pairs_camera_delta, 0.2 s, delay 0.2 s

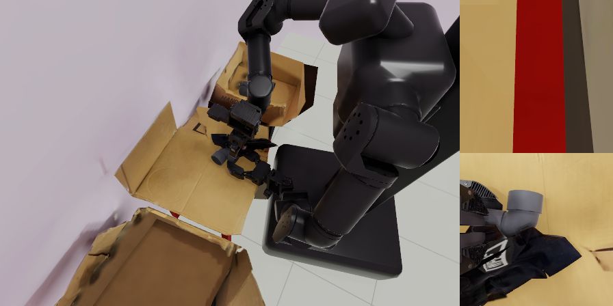R 27 -7 1013, -9 43 90, 52 -75 41, 9. L 15 14 1059, -78 -48 40, -62 67 -41, 58. Camera 1031, 0 -52 -86

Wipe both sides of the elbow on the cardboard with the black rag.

R: position x=-28 y=-79 z=+20 rotation rx=-3.3 ry=-0.3 rz=+0.6 grip=-9 | L: position x=+2 y=+1 z=+1 rotation rx=-0.2 ry=+0.2 rz=-0.1 grip=-41
